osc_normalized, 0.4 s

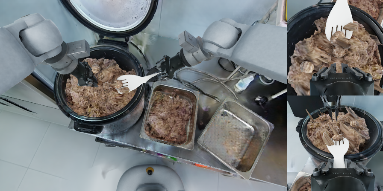R 505 21 320, 1 69 -72, 100 -2 0, 31. L 492 235 301, 10 -21 -97, -99 -13 -7, 16. Camera 180 52 876, 40 -1 -91, -4 -100 0

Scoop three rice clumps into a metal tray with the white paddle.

[-0.004, -0.017, 0.025, 0.074, -0.014, 0.001, 1.00, 0.001, -0.006, -0.028, 0.012, 0.000, -0.010, 0.68]
